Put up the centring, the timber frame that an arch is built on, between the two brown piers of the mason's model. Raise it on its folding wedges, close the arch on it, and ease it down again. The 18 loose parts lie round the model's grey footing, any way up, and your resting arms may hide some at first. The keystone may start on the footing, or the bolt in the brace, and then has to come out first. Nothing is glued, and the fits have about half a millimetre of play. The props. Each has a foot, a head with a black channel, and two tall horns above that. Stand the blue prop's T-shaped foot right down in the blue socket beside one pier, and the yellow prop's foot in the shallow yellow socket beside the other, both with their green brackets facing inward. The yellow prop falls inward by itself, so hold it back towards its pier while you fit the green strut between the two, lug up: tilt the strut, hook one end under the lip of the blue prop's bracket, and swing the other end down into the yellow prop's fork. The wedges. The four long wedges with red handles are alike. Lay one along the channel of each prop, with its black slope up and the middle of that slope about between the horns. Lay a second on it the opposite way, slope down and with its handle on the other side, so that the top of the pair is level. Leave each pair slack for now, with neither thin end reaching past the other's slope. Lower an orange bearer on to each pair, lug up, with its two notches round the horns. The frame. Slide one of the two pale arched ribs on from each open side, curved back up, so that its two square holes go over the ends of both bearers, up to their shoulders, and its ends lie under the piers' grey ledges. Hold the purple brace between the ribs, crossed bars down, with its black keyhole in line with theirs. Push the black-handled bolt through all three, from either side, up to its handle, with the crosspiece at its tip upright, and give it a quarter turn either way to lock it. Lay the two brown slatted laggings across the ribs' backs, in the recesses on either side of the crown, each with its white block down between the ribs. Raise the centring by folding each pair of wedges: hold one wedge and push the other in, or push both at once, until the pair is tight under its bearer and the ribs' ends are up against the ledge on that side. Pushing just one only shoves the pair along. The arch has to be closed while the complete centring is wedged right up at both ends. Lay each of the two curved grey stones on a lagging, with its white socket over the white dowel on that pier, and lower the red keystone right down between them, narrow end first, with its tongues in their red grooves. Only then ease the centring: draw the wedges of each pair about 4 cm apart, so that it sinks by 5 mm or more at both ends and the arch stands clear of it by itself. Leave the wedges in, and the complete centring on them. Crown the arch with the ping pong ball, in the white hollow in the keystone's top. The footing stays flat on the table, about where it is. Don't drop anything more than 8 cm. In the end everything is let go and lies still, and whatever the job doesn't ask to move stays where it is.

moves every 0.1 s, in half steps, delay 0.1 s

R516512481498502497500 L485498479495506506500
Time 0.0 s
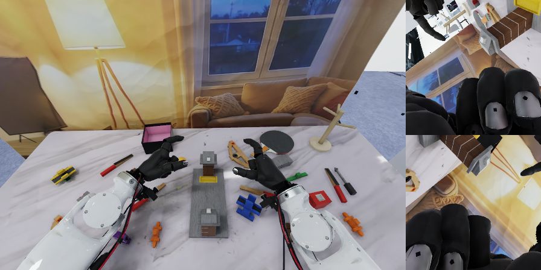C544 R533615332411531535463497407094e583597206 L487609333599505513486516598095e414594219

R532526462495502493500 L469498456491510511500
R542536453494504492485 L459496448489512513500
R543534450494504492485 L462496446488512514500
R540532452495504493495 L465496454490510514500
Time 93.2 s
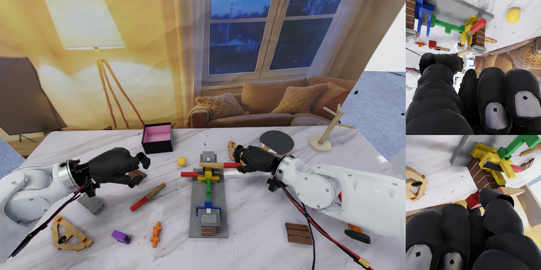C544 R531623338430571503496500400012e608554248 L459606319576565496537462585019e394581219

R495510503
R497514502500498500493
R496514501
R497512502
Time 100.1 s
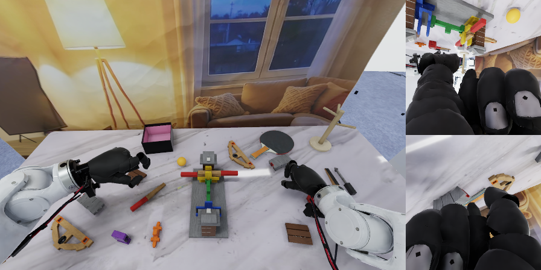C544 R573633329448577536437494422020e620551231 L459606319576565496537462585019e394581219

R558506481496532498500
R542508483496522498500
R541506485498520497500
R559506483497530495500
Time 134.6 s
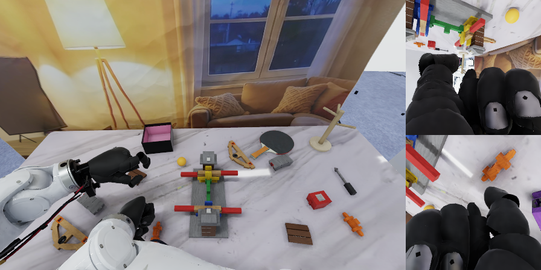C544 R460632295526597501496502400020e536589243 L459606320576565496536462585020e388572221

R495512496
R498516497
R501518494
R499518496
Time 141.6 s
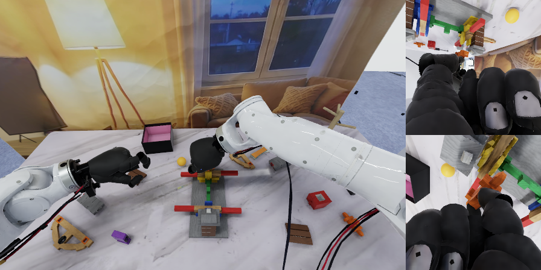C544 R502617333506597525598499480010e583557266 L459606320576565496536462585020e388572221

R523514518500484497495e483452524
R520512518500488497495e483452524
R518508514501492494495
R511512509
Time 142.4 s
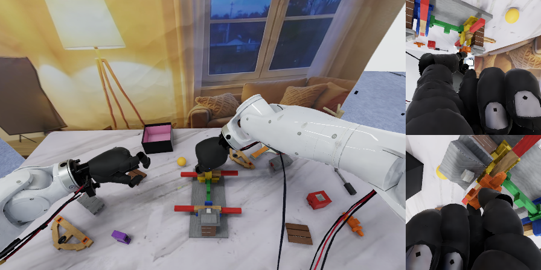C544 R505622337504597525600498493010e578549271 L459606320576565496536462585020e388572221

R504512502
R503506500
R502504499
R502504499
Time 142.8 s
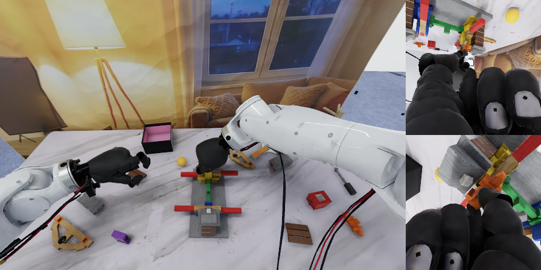C544 R506623337504597525600497493010e577548272 L459606320576565496536462585020e388572221

hold
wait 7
R502498499501498504495
R500496497501498509495
R504502499499500506495
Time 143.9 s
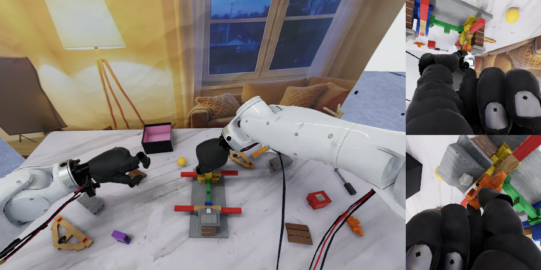C544 R506623337502597526600499494010e577548272 L459606320576565496536462585020e388572221

R500506497
R500508500
R500508500e495490503
R500510500e493490505
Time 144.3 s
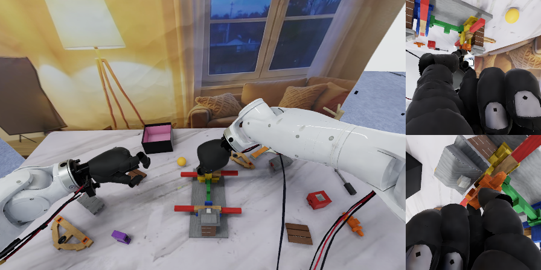C544 R506624337500597525600501494010e577549272 L459606320576565496536462585020e388572221

R504512502
R501512502
R500514500
R502512499
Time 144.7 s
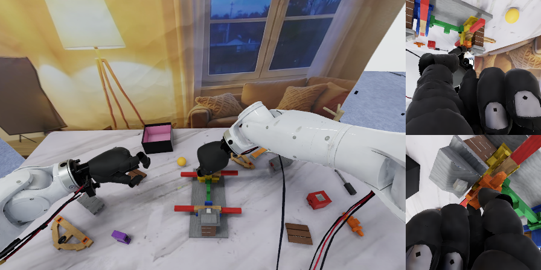C544 R506627337501597525600501494010e576548272 L459606320576565496536462585020e388572221

R502512499
R500512500
R500510500
R500504500
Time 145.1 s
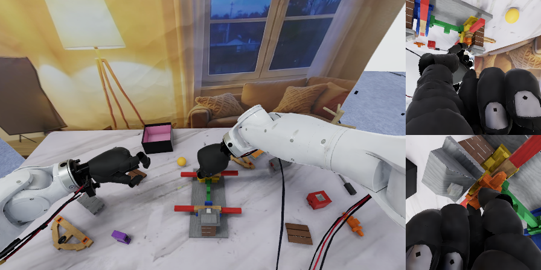C544 R506629337501597525600501494010e575549272 L459606320576565496536462585020e388572221

hold
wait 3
R502502499500500500514
R502502499500500500509
hold
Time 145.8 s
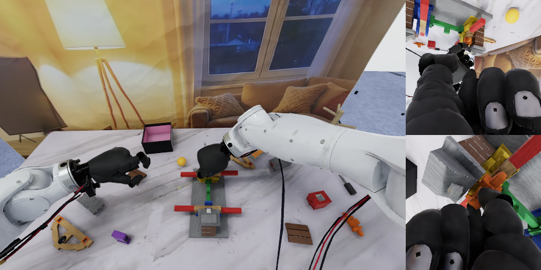C544 R506629337500597525600501494012e575550272 L459606320576565496536462585020e388572221

hold
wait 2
R500500500500500500507
R500500500500500500507
hold
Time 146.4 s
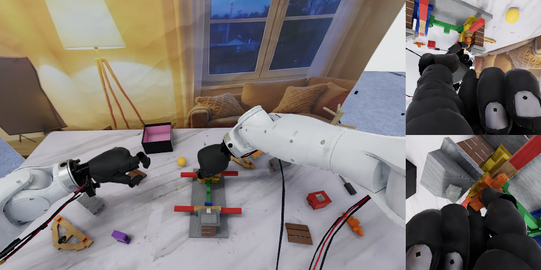C544 R506629337500597525600501494016e575550272 L459606320576565496536462585020e388572221

hold
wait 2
R499492498
R498484494
R497472492
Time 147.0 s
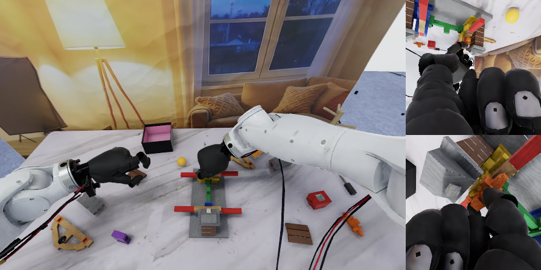C544 R506629336501597525600500494018e576549272 L459606320576565496536462585020e388572221

R494464495
R493456493
R493452490
R494466495
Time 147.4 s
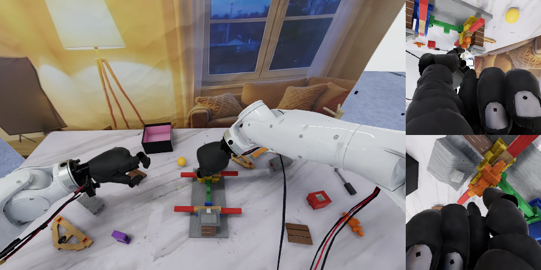C544 R506623334501597525600500494018e580547271 L459606320576565496536462585020e388572221

R496484501e504482502
R498494501e500486503
R501496502
R498496501
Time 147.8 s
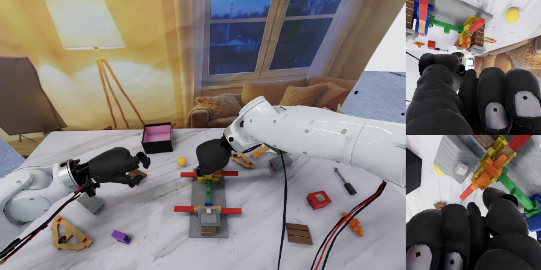C544 R506620334501597525600501494018e581544271 L459606320576565496536462585020e388572221

R497496502
R497496502
R498496501
R498494501
R497494502
R498496504
R498496504
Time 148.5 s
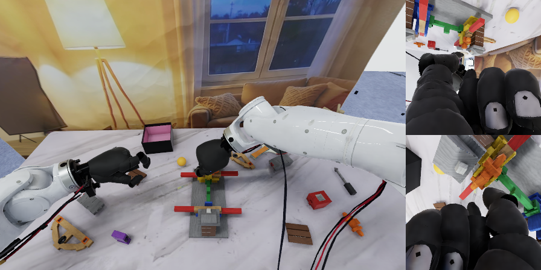C544 R505620334501597525600501494018e581544271 L459606320576565496536462585020e388572221

R500496503
R500496503
R500496503
R500496503
R500496503
R500496503
R500496503
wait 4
R526502491498508504500
R551506486496516505500
R568512479493518505500
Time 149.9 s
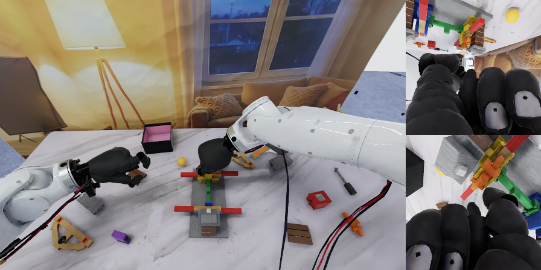C544 R511620333500597524599503488018e586544269 L459606320576565496536462585020e388572221

R565510474492518506500
R563508475492518506500
R564508476492518506500e553490465
R566508475492520506500e549488462
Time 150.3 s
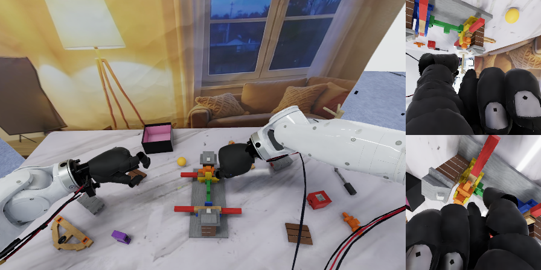C544 R522621330499598520597506476018e597545262 L459606320576565496536462585020e388572221

R571512476492520503500
R542508483497510502500
R539508482497510502500
R551508476493516505500
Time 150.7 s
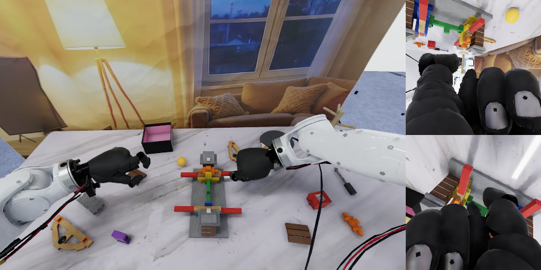C544 R535623326498599516593508464018e606543255 L459606320576565496536462585020e388572221

R571512476492520506500
R540508484495510503500
R539508482495512503500
R551506479493516505500
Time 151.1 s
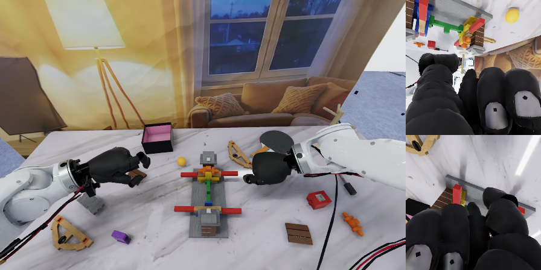C544 R545624323496599512588510453018e612543248 L459606320576565496536462585020e388572221

R573512475491520504500
R540508484495512503500
R539510482495512503505
R551508479493516505505
